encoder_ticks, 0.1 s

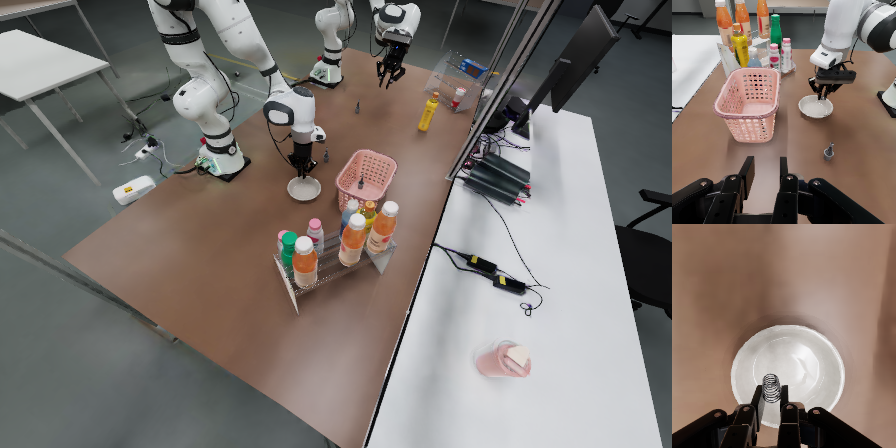R joints 10 -3 1 -159 -12 154 -72, 376 -463 92, 0 -10 -99, 100 6 -1, 19. L joints -28 16 -12 -106 -68 141 99, 530 -6 344, 5 -82 -57, -100 -7 0, 28. Camera 844 -1156 876, -22 55 -81, 88 46 7
2157,2015,2057,241,1914,3801,1228,19,1732,2231,1906,838,1279,3656,3175,28

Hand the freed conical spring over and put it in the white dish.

2142,2119,2037,248,1730,3890,1376,0,1732,2231,1906,838,1279,3656,3175,28
